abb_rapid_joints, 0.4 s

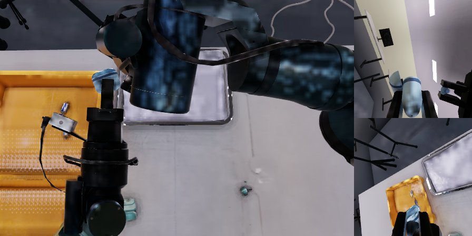R joints -104 -37 56 -99 -55 81 21, 457 75 400, 55 31 -77, -28 -81 -52, 16. L joints -18 23 -34 -107 75 -44 79, 424 124 320, 95 -4 32, -32 -16 93, 23. Camera 131 -6 860, 39 -1 -92, -1 -100 0
T_ROB_R: MoveAbsJ [-104.1,-36.8,55.8,-99.1,-54.5,81.0,21.2], vmax, fine, tool0;
T_ROB_R: g_MoveTo 15.8;
T_ROB_L: MoveAbsJ [-18.2,22.8,-33.6,-107.2,75.3,-44.0,78.8], vmax, fine, tool0;
T_ROB_L: g_MoveTo 22.9;

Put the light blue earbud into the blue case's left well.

T_ROB_R: MoveAbsJ [-116.1,-38.0,65.4,-100.6,-58.4,80.1,8.8], vmax, fine, tool0;
T_ROB_R: g_MoveTo 9.2;
T_ROB_L: g_MoveTo 0.0;
